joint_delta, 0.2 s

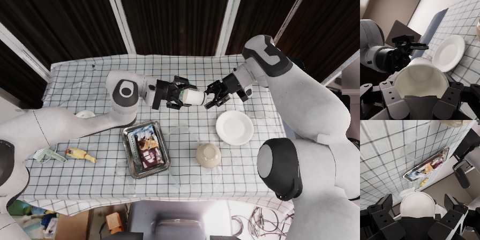R joints -9 52 5 -74 47 84 35, 624 -107 158, -39 81 -44, -85 -14 51, 85. L joints 48 77 -72 -105 -6 144 115, 629 -53 185, -3 -96 -29, -50 27 -82, 66. Camera 222 -24 885, 39 2 -92, 4 -100 -1

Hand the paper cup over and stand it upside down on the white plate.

R499479500469507514496501 L504509497496500502501499
